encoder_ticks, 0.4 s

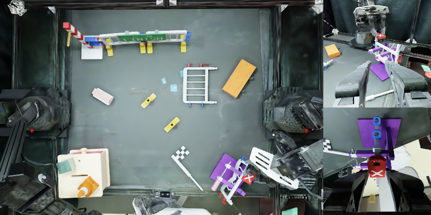R joints 35 -35 50 14 47 151, -191 -271 167, -42 27 -87, -54 -84 0, 29. L joints -51 38 -8 -83 -80 58, -283 -35 191, 44 -90 1, -90 -44 3, 21. Camera 8 -8 853, 2 3 -100, 0 -100 -3
2445,1647,2614,2212,2587,3770,29,1471,2480,1953,1101,1133,2706,21

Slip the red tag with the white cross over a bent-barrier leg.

2442,1661,2638,2222,2560,3756,0,1471,2480,1953,1101,1133,2706,22
